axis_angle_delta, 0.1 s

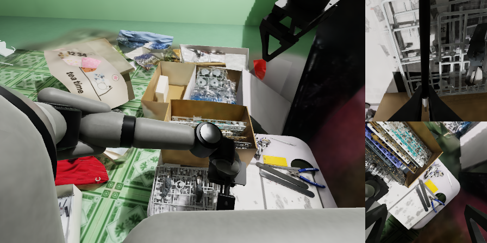R 439 -151 451, 29 1 -96, 62 -77 18, 89. L 321 -65 76, 13 -2 -99, 22 98 1, 7. Base. Camera 66 61 615, 69 -1 -72, -2 -100 -1

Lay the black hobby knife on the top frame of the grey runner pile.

right rotation: 0.33 0.77 -0.54 0.1
left position: 0.2 5.1 -0.3; rotation: -0.08 0.20 0.98 3.3; gripper: 0.0
base: 0.0 0.0 0.0
